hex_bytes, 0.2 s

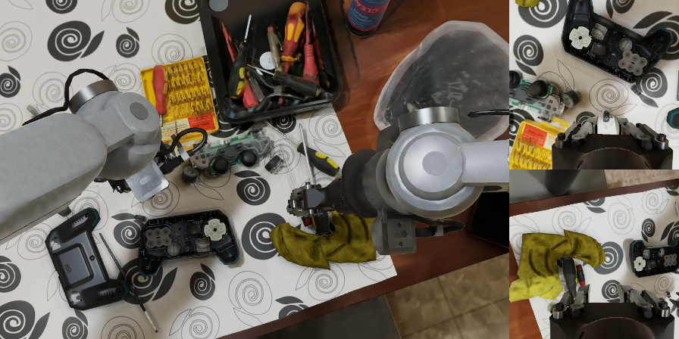R 70 892 123, -34 94 1, -94 -34 -11, 42. L -163 968 181, 0 100 0, -82 0 -57, 26. Camera 999, 0 98 20, 100 0 0

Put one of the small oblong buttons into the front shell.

8008008008008008008507EE7FF8318087F381BB82
